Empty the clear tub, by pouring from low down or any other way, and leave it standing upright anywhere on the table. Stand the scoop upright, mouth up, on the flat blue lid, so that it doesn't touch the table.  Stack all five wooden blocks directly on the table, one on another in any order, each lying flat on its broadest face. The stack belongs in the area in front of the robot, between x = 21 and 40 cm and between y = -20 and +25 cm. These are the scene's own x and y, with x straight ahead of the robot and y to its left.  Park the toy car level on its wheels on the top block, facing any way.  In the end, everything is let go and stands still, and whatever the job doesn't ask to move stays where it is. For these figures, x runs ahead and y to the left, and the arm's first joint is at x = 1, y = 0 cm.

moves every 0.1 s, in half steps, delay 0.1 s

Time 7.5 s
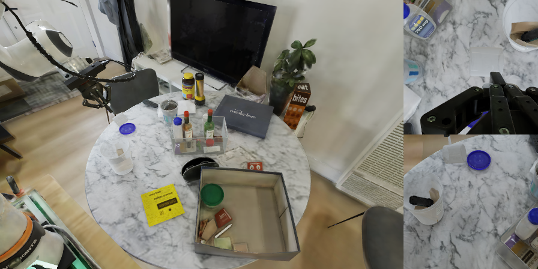C545 R405630413546588489437524426001e391503323

R457536592409376476498
R458542590405382475498
R459552584397388475498
R461558579393394476498
R462568573385402474498
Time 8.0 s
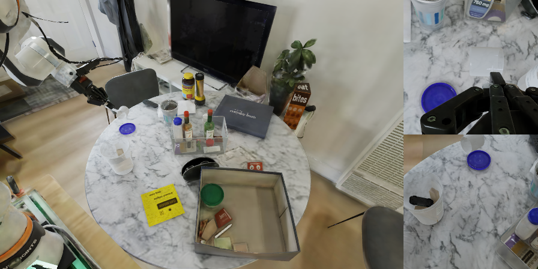C545 R399637429572569491518469407001e390520346

R464574567381408473498
R468578560385418472498
R471578554391428473498
R474572545407442475498
R478562538421452477498
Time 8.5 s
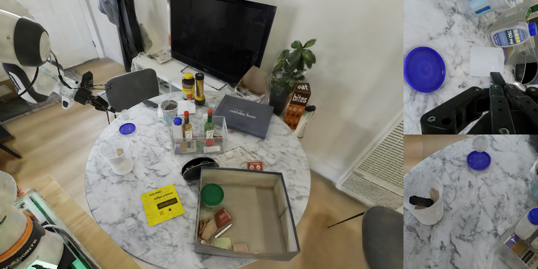C545 R395652438586550494545417466001e383541362

R480552530443466483498
R484546523456476486498
R486536515473486491498
R489530510483494493498
R488522505491498496498
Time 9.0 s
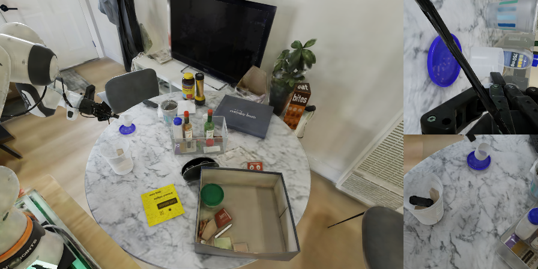C545 R394664442590543497543410496001e378555367

R489516503493500496498
R487508503495500497498
R487502503495500497498
R487496503
R487492501
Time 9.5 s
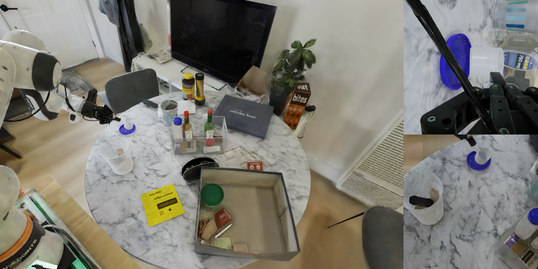C545 R395668442590543496542410497001e377558368

R487490501
R488488499
R488488499
R488488499
R488488499
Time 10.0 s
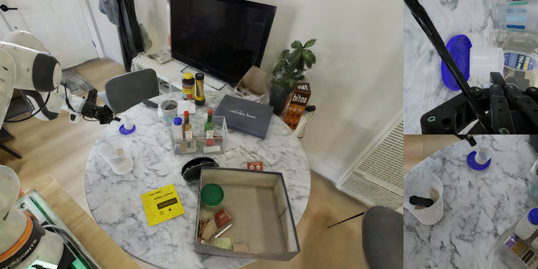C545 R394668442591542496542409497001e377559368

R490492497
R495498495
R500502494
R502504492
R502502494
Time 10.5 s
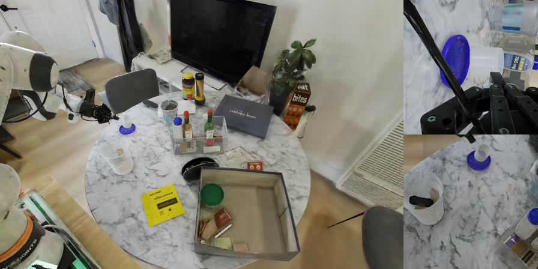C545 R393667442591540497540408499001e375559368

hold
hold
hold
hold
hold
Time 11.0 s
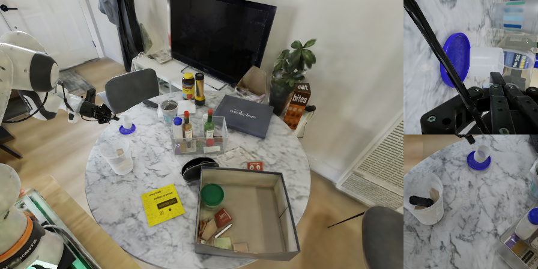C545 R393667442591541495541409499001e375560368

R500504500
R500506500
R500514500
R500520500
R500520500
R499518502
R495514505
R490512506
R478510506502498501514
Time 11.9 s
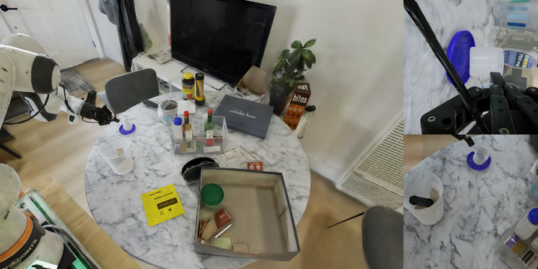C545 R393669441591541495541409499001e375561368

R467510506502498501508
R451508506502498501520
R441506505502500499510
R441494505502500499525
R443484504501502498515
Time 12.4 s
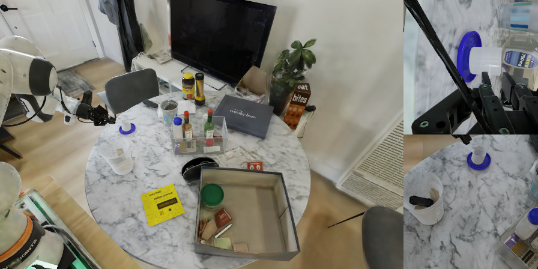C545 R386670442591541496541409499022e371563368

R460468504500502500516
R472458503500502500507
R485462502
R494464500
R498474499
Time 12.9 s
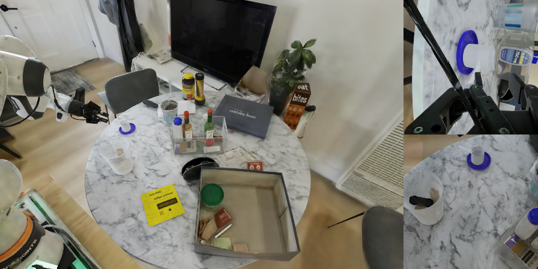C545 R380665443591540496540409499039e367563367

R499482498
R499488496
R500490494
R500492494
R499492496
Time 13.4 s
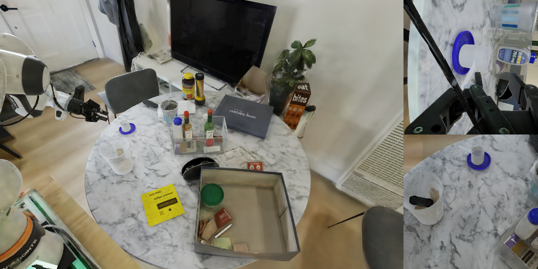C545 R379663443591540496540409498039e367562367

R499494496
R501496496
R503498497
R503500497
R505502497
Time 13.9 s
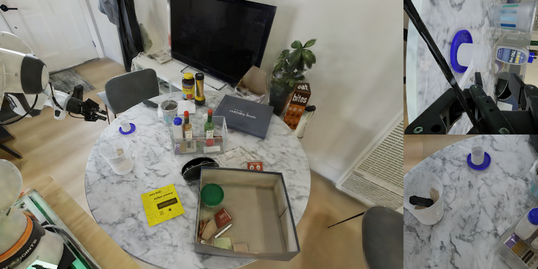C545 R379662443591540496540409499039e367561367

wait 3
R497502503
R497502503
R497502503
R499502504
R499502504
R499502504
R499502504
R499502504
R499502504
R499502504
hold
R501494498504504501500
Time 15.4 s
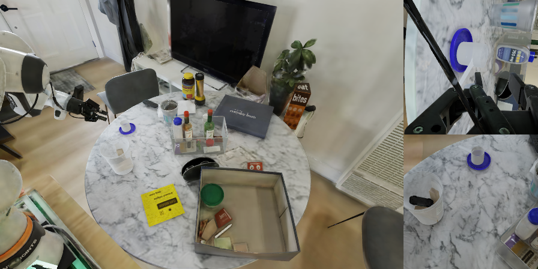C545 R379662442591541496541409499039e368560367

R502488494506508500500
R505468481515520500500
R509452467522530502500
R516422448533546500500
R521400435541558501500
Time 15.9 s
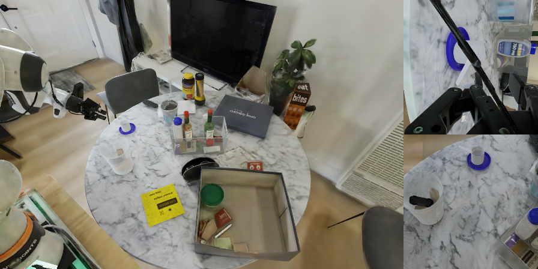C545 R380658440590543490541410483039e369556366

R526388416550568499500
R530384400557576496500
R536398379561580489500
R540410364565582482500
R545436344565584472500
